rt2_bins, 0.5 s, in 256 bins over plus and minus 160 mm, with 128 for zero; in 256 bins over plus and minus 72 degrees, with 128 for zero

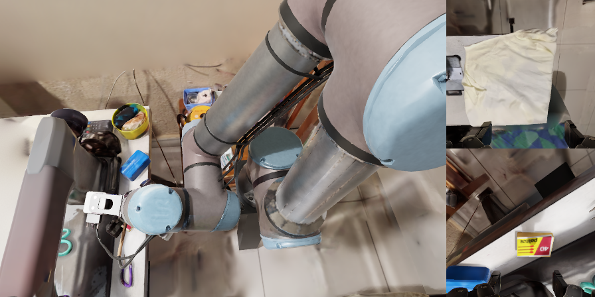R 362 -231 77, 43 -33 -84, 62 79 0, 65. L 376 337 413, 46 1 -89, 2 100 3, 87. Camera 142 14 765, -4 -49 -87, -99 10 -1

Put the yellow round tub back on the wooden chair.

0 128 128 128 128 128 128 64 128 128 128 128 128 128 2
